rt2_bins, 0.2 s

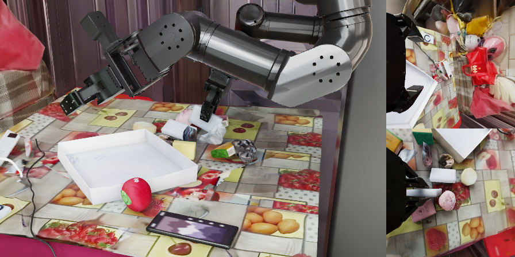R 275 -199 55, 32 -2 -95, -11 -99 -1, 22. L 462 227 197, 81 -13 -58, -16 -99 -1, 107. Camera -21 1116 510, 23 -91 -35, -97 -25 1

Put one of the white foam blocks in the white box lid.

0 128 127 128 127 128 129 255 128 128 128 128 128 128 0
